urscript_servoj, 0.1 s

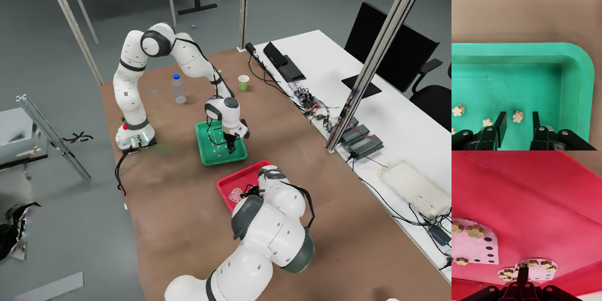R joints 11 39 26 -118 48 139 44, 370 -85 23, -42 57 -70, -80 -60 -1, 0. L joints -5 27 -31 -129 27 149 -46, 429 207 33, 0 -1 -100, -17 -98 1, 33. Camera 48 -609 1196, 24 56 -79, 92 -40 0
servoj([0.1861, 0.6851, 0.4454, -2.0526, 0.8417, 2.4310, 0.7739]) # right
rq_move(255) # right
servoj([-0.0857, 0.4700, -0.5443, -2.2472, 0.4788, 2.6074, -0.8029]) # left
rq_move(158) # left

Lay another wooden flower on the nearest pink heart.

servoj([0.1893, 0.6953, 0.4420, -2.0493, 0.8390, 2.4362, 0.7725]) # right
rq_move(254) # right
servoj([-0.0967, 0.4836, -0.5243, -2.2558, 0.5025, 2.6271, -0.8173]) # left
